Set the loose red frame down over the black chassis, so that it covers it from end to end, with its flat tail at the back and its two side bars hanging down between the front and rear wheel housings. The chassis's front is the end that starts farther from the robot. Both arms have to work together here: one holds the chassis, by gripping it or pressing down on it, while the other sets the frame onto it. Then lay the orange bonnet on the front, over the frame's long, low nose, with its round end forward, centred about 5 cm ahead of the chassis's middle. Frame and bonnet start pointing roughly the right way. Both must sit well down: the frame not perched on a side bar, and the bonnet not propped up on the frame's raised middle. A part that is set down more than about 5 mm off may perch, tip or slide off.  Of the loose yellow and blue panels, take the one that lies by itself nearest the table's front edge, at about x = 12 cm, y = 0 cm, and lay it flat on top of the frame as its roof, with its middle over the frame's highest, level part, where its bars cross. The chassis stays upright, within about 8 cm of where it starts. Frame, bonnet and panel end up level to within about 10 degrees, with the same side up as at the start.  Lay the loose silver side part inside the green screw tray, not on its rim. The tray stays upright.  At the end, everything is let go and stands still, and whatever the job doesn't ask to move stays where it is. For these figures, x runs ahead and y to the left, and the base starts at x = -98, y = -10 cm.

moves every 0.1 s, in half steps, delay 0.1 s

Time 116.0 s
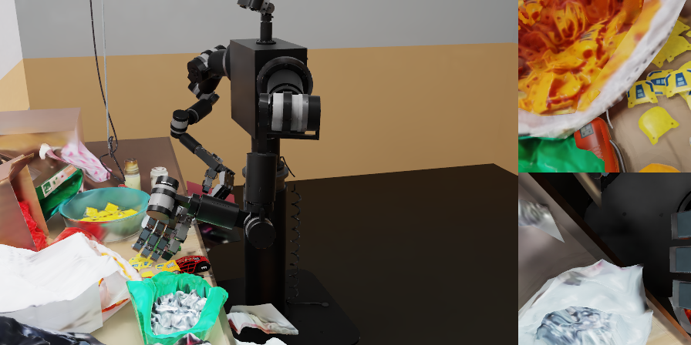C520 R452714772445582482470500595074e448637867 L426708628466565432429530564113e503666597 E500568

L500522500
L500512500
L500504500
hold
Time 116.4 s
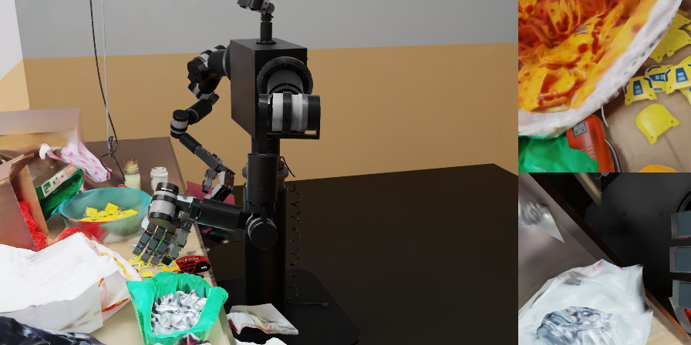C520 R452714772445582482470500595074e448637867 L426710628466565432429529564113e505667597 E500568

hold
L515502507500504500500
L531502514500506500500
L544500519501508498500
L553502524501512498500
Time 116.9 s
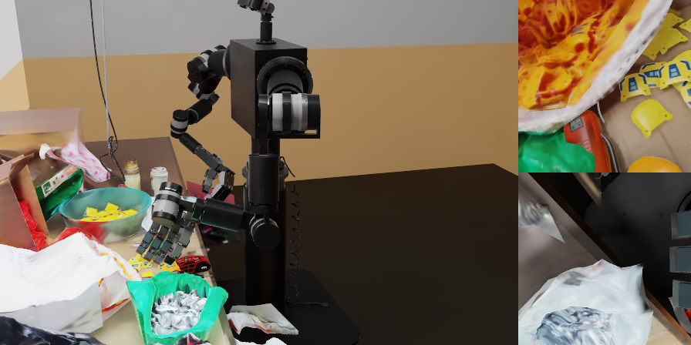C520 R452714772445582482470500595074e448637867 L431710630463565433431529566113e509667597 E500568

L554502526500512500500
L554502526500510500500
L554502526501510498500
L555502525501512498500
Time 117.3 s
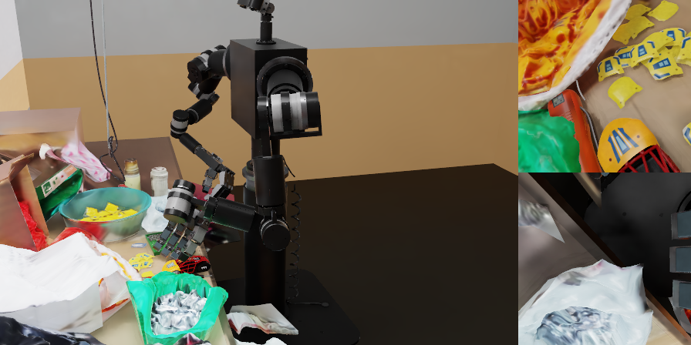C520 R452714772445582482470500595074e448637867 L442710636457565437437529572113e516668597 E500568

L555500525500512500500
L554502526500510500500
L542502520500508500500
L531502514500506500500
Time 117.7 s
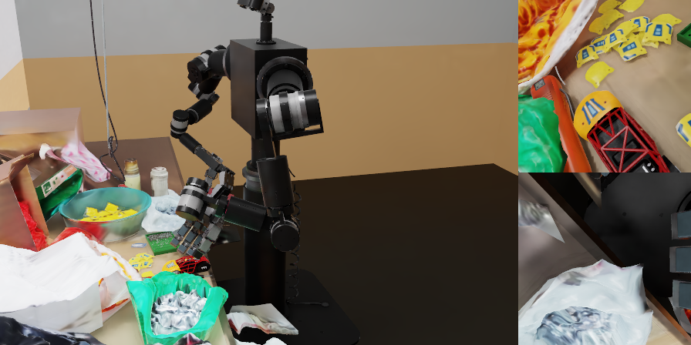C520 R452714772445582482470500595074e448637867 L452710641453565440442529577113e523668597 E500568

L516502508
L505500504
hold
hold
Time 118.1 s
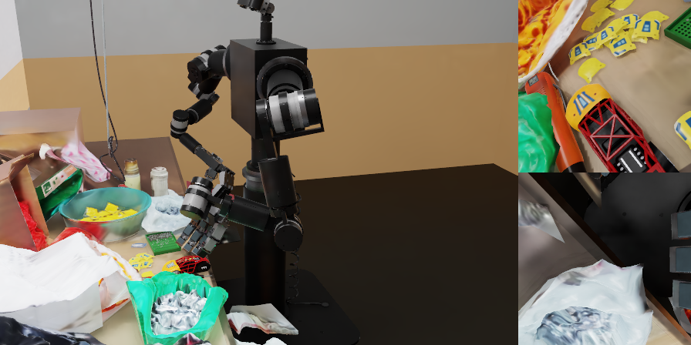C520 R452714772445582482470500595074e448637867 L454710642452565441443529577113e525668597 E500568

L499490497500496500500
L497478495500492500500
L491486489500482500500
L485500482500470500500
L491512489500480500500
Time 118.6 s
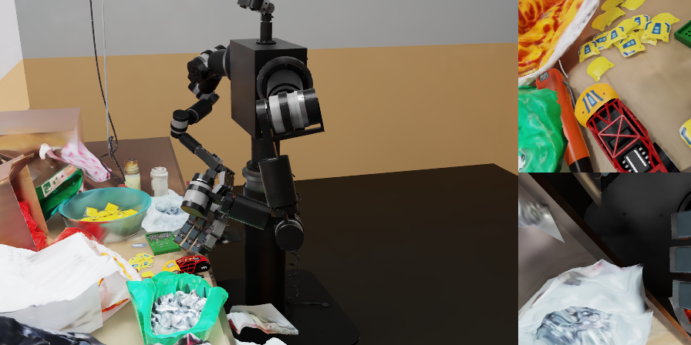C520 R452714772445582482470500595074e448637867 L453708640461565435434530569113e526668598 E500568

L499520497
L523514514500508500500
L541504528500518500500
L542502526501516498500
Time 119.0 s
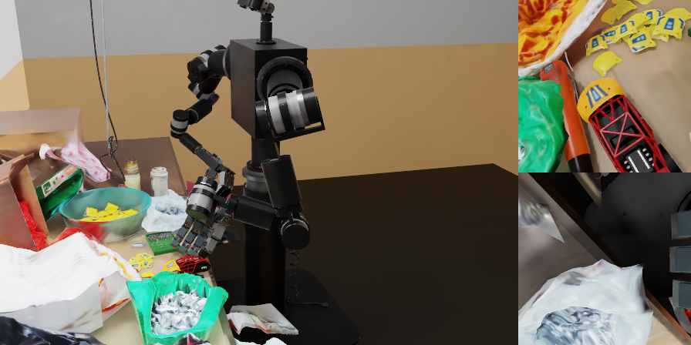C520 R452714772445582482470500595074e448637867 L456710642458565437436529572113e530668599 E500568

L534502520500512500500
L516500509500506500500
L505500504
hold
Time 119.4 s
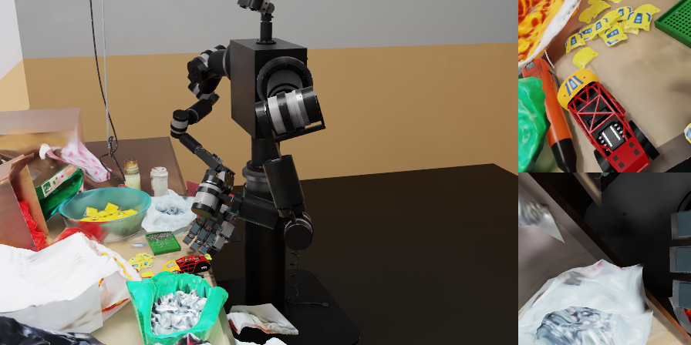C520 R452714772445582482470500595074e448637867 L460710645455565439441529575113e532668599 E500568

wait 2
L501488498
L500476500
L503476511505506510493
L507480523509514518493
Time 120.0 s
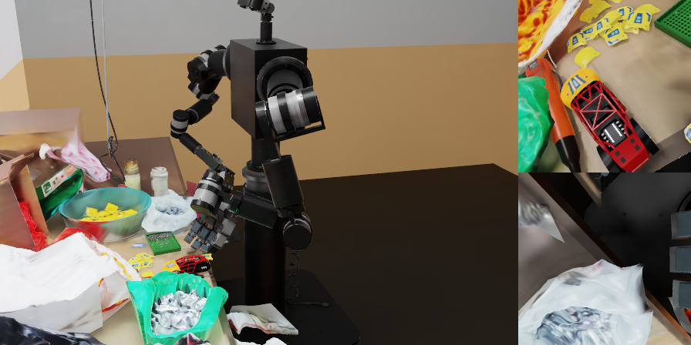C520 R452714772445582482470500595074e448637867 L461707646452565441441527576104e534667597 E500568

L518508540516522528485
L525532552523530539482
L533544555525532538486
L533544555526530538481
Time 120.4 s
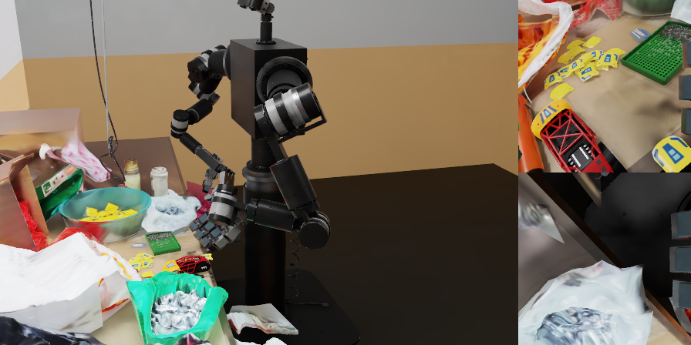C520 R452714772445582483470500596074e448637868 L464711656425555463456500590065e546664590 E500568

L526542549522526535490
L526544542518522527484
L515544526511514516505
L507544511504504506500
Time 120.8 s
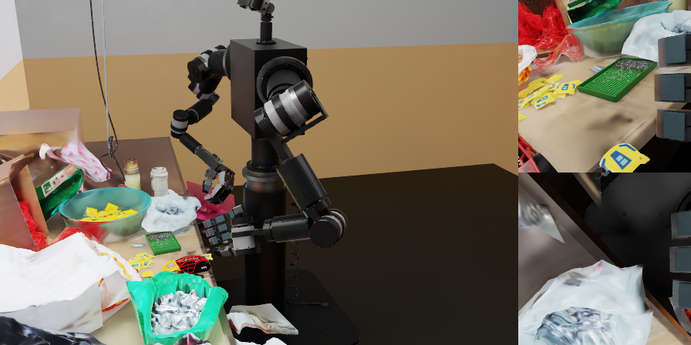C520 R452714772445582483470500595074e448637868 L468720664410541483474481594053e554660586 E500568

L501538503
L500534500
L500518500
L499504502
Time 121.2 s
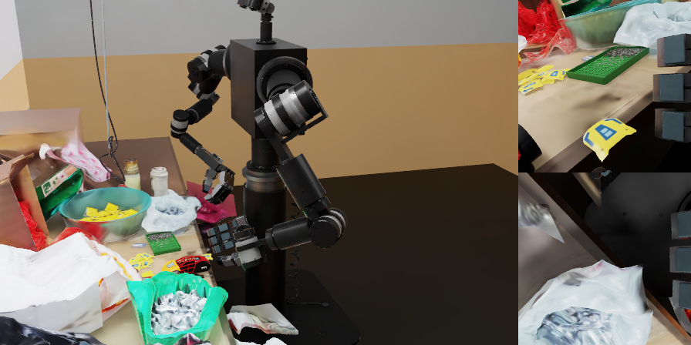C520 R452714772445582483470500595074e448637868 L469727664410540483474480594054e554661587 E500568

hold
hold
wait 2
L492500498
L483498494
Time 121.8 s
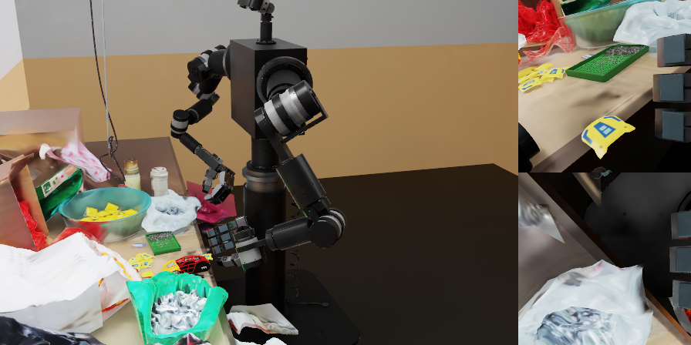C520 R452714772445582483470500595074e448637868 L468726664410540483474480594054e553661588 E500568

L480498496
L484500497
L492500498
hold
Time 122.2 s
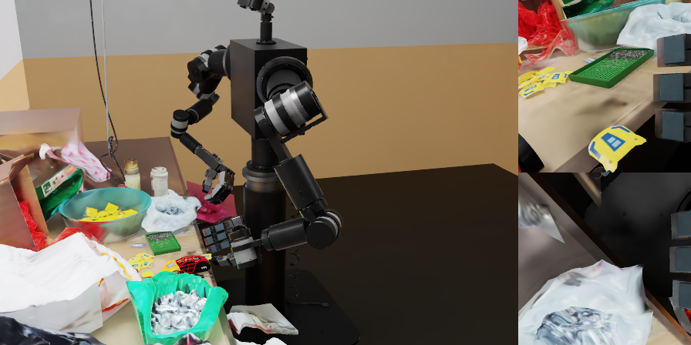C520 R452714772445582483470500595074e448637868 L465726664410539484474479594054e551662588 E500568

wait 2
L498502499
L496502499
L494500498
L494500498
L496500499
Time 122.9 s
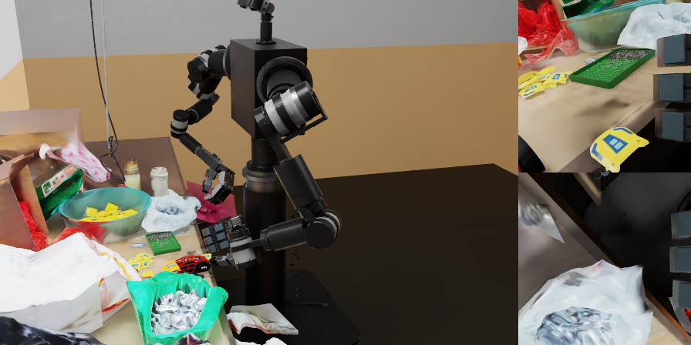C520 R452714772445582483470500595074e448637868 L465726664410539484474479594054e550662588 E500568

L496500499
L496502499
L494500500
L494500500
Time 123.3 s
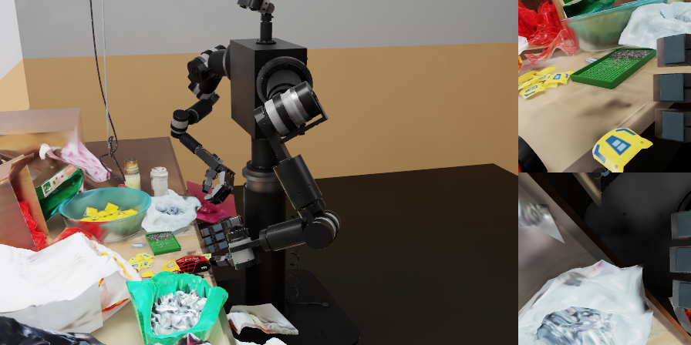C520 R452714772445582483470500595074e448637868 L464726664410540484474479594054e550662588 E500568

L496502499
L500500500
L500500500
hold
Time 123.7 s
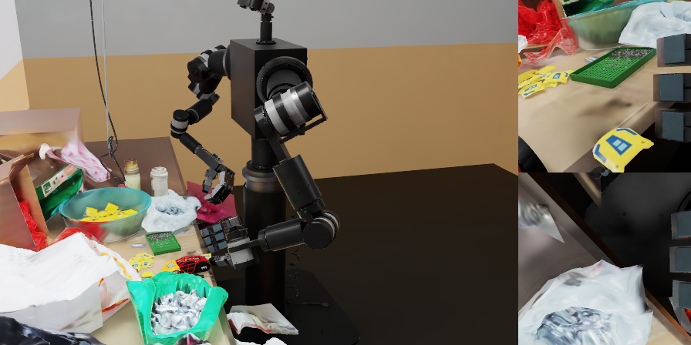C520 R452714772445582483470500595074e448637868 L464726664410540484474480594054e549662588 E500568

hold
hold
L500500500500500500477
L500500500500500500477
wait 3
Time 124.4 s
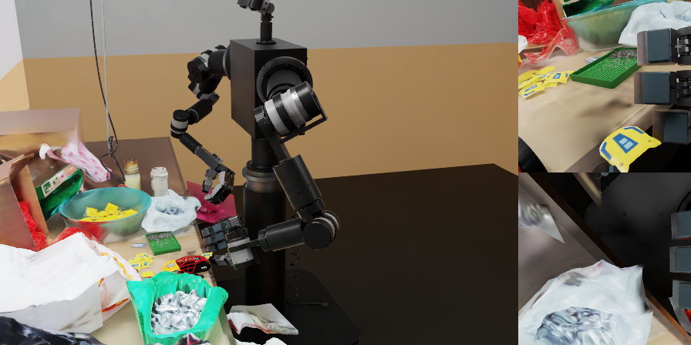C520 R452714772445582483470500595074e448637868 L464726664410540484474480594030e549662588 E500568

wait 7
L500488500
L502474501
L489456496
L475446494
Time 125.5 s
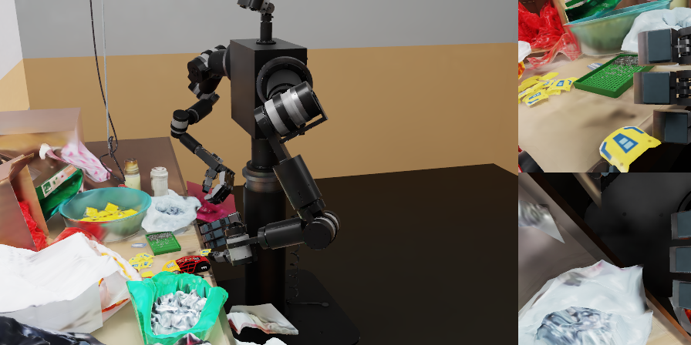C520 R452714772445582483470500595074e448637868 L463721664410541484474479594030e548663586 E500568

L460438487500500500500
L454432481499498497500
L471444461494486487500
L488456441490476478500
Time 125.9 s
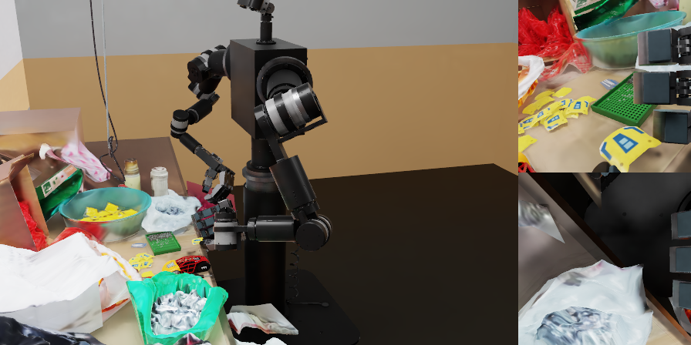C520 R452714772445582483470500595074e448637868 L455707659413545478468482593030e544663583 E500568

L501480433493480483500
L508498431495488490500
L511510447496494492500
L507510465
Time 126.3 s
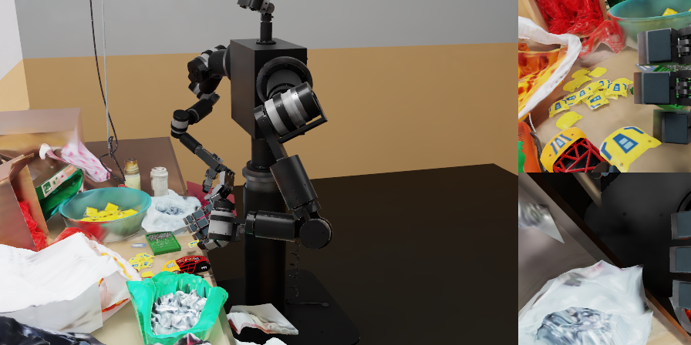C520 R452714772445582483470500596074e448637868 L455706645421552467457491590030e544662578 E500568

L504506482
L502504494
hold
hold
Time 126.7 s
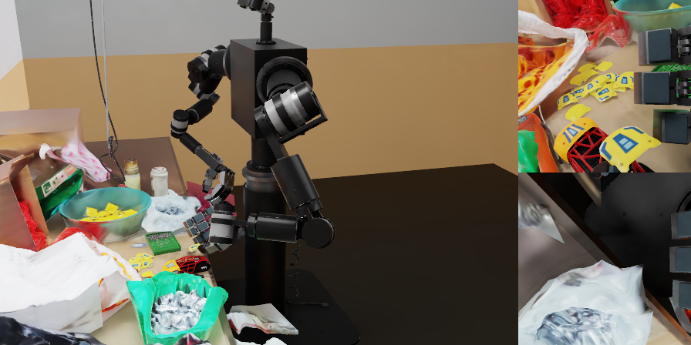C520 R452714772445582483470500596074e448637868 L456706643421552467457491590030e544661576 E500568

L488508486501496498500
L475516473501492496500
L476524475501494496500
L482526484
L490516491
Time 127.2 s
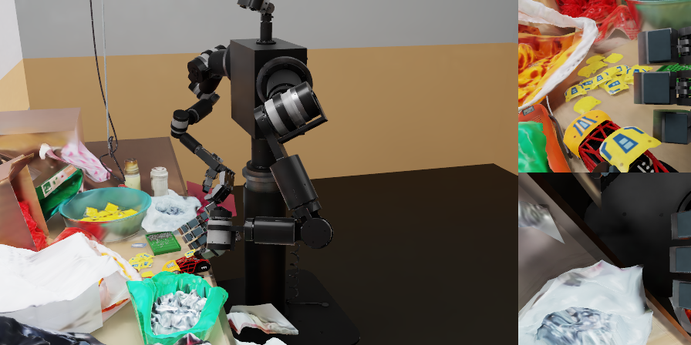C520 R452714772445582483470500596074e448637868 L452711639424554465453491588030e543662575 E500568

L497504497
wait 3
L500502500
L500504500
L500506500
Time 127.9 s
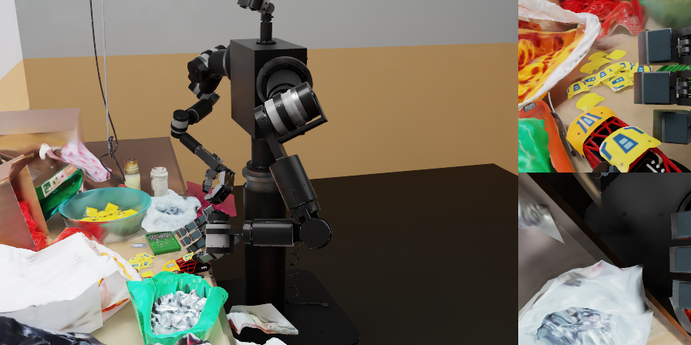C520 R452714772445582483470500596074e448637868 L451712638424554465453491588030e542662576 E500568

L500506500
L500504500
L500504500
L500506500
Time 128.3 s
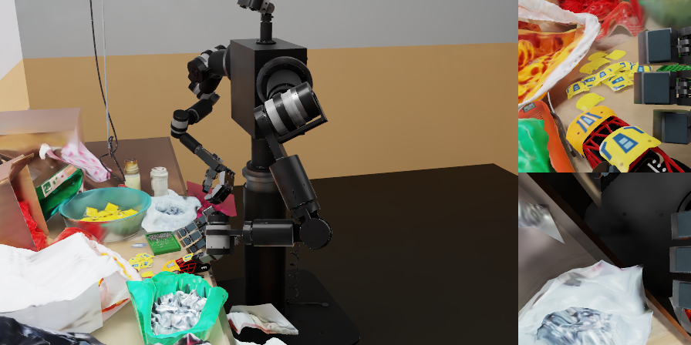C520 R452714772445582483470500596074e448637868 L451713638423554465453491588030e542662576 E500568

L500506500
L500506500
L500500500
L500500500
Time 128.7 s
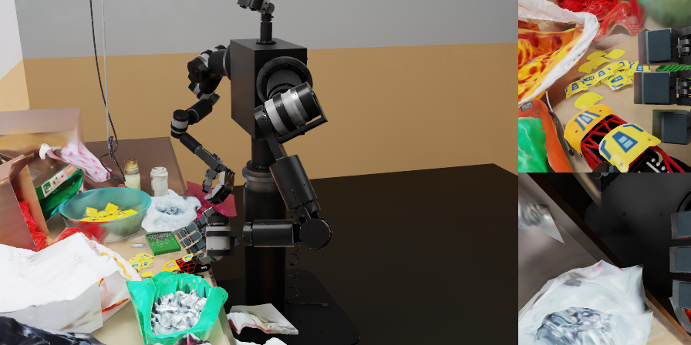C520 R452714772445582483470500596074e448637868 L451713638423554465454491588030e542662576 E500568

hold
hold
hold
L500500500500500500509
L500500500500500500509
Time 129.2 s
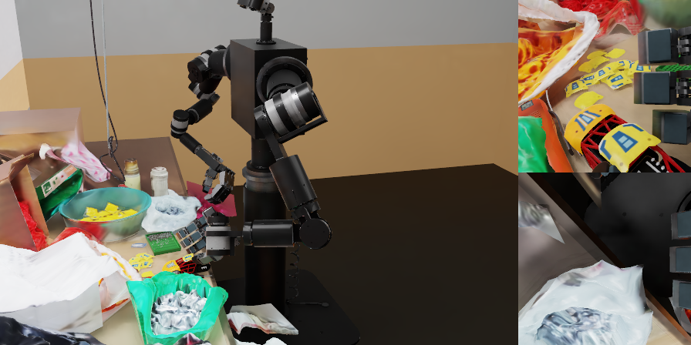C520 R452714772445582483470500596074e448637868 L451713638423554465453491588037e542662576 E500568

L500500500500500500510
L500500500500500500510
L500500500500500500510
L500500500500500500509
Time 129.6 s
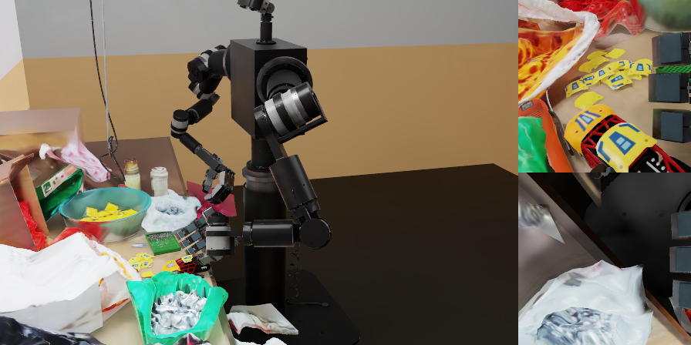C520 R452714772445582483470500596074e448637868 L451713638423554465453491588053e543662576 E500568

L506490502
L510480503
L511460506
L511448504
